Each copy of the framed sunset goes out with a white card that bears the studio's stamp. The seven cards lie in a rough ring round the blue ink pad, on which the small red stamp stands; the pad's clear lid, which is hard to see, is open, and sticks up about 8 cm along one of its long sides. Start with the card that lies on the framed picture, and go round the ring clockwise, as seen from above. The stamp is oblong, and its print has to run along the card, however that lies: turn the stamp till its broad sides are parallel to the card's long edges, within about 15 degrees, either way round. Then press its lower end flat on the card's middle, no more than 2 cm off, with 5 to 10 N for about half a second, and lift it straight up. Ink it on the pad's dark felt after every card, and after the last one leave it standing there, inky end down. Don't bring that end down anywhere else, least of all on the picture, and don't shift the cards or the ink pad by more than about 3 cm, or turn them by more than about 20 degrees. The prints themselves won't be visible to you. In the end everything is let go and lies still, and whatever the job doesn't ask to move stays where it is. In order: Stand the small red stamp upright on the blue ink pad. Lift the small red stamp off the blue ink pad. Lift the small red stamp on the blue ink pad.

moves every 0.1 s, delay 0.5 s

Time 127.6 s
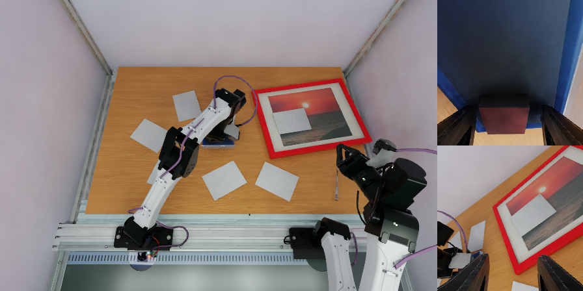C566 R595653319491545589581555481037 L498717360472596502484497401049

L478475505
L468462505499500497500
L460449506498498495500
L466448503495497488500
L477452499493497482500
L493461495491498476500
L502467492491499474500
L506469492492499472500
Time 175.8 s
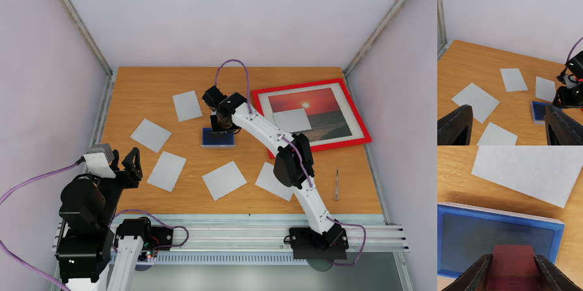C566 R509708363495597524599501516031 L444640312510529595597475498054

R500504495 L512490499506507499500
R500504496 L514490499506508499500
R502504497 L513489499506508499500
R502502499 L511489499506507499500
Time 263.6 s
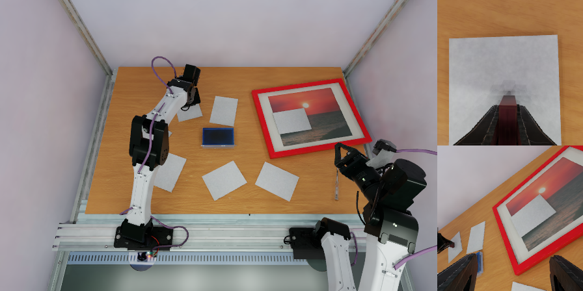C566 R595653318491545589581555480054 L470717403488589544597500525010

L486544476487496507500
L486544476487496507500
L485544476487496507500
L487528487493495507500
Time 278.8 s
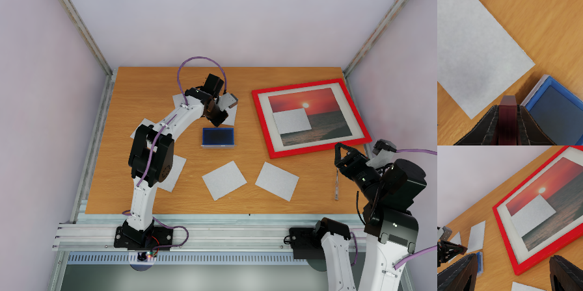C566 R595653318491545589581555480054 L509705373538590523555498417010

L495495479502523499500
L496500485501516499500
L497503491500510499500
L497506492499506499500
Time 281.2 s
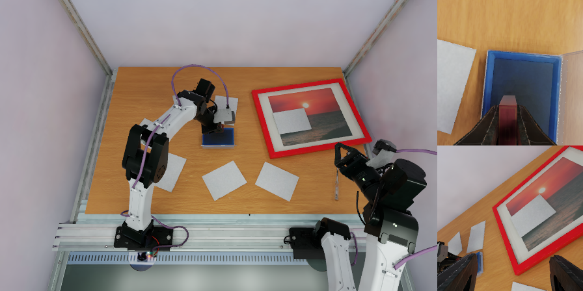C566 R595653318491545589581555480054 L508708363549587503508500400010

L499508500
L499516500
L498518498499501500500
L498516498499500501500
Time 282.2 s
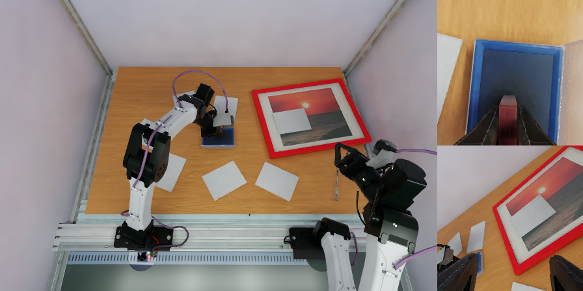C566 R595653318491545589581555480054 L507713361549587501507497400010

L486533485492499510500
L486533485492499510500
L491522491495500507500
L496510497498500503500
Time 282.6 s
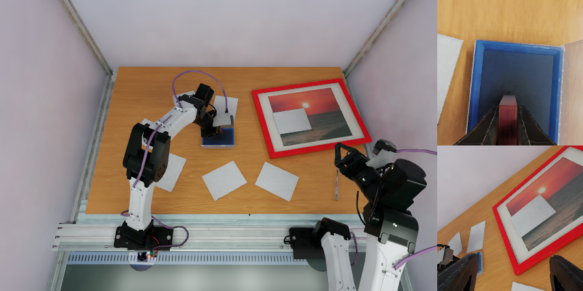C566 R595653318491545589581555480054 L507713361549587501507497400010

L498506499500500502500
L500502501501500501500
L500502501
L500502501
L500502501
L500502501
L500502501
L500502501
L500502501
L500502501
L499502501
L499502501
L499502500
L499502499
L499502498
L498502499
L498502498499500501533
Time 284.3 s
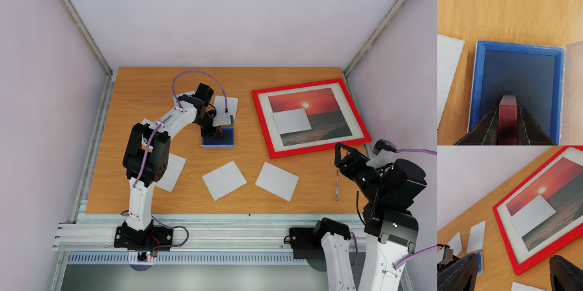C566 R595653318491545589581555480054 L507713362549587502507498400010

L498502498499500501533
L499502498499500501524
L499502497
L499502497
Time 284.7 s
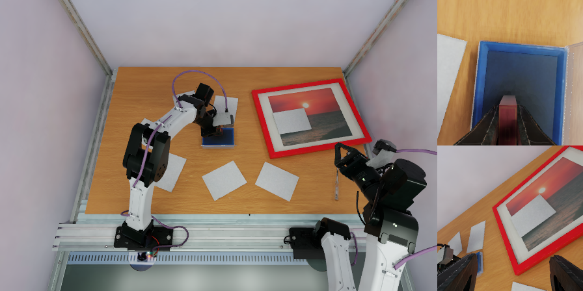C566 R595653318491545589581555480054 L507713362549587502507499400010

L498502498
L498502498
L498501498
L494483497
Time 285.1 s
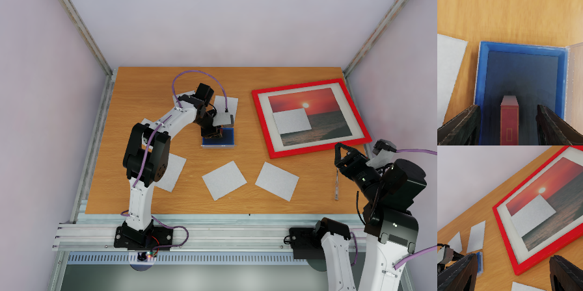C566 R595653318491545589581555480054 L507713362549587502507499400042

L490465496
L484444491
L480422490
L483428492
L482423480
L481426467
L479428456
L483442464
L483445463
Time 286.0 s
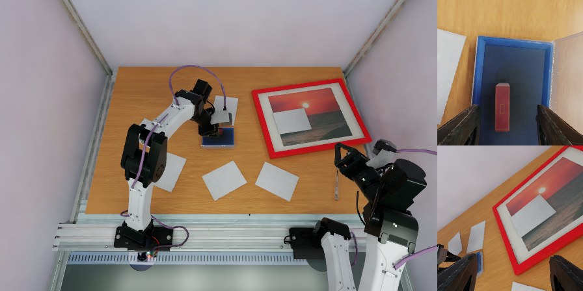C566 R595653318491545589581555480054 L503703361548588501507497400042

L487465473
L489477480497500501500
L492482487
L494484491
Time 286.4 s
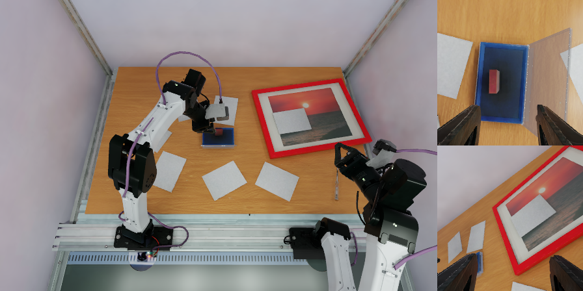C566 R595653318491545589581555480054 L500685354549587503507500400042

L495483493
L495483495
L495483495
L496483495
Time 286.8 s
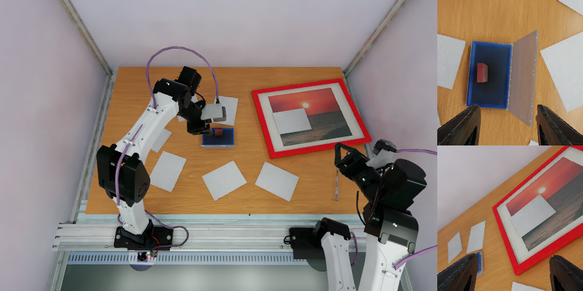C566 R595653318491545589581555480054 L498680349548588501506497400042

L496482495
L495483495
L496483495
L496482495
L496482495
L496482495
L496482496
L496482496
L496483496
L496484497502499499500
L497484498503499499500
L497484497503499499500
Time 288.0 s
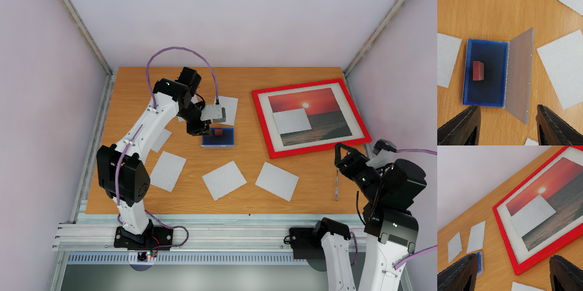C566 R595653318491545589581555480054 L497680348547588499506496400042

L497484497503499499500
L497485498
L497486498
L497487498
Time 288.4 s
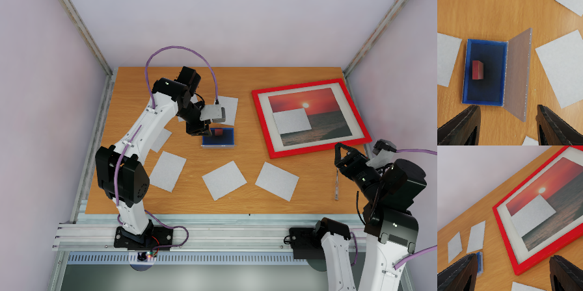C566 R595653318491545589581555480054 L497679347547588500506496400042

done
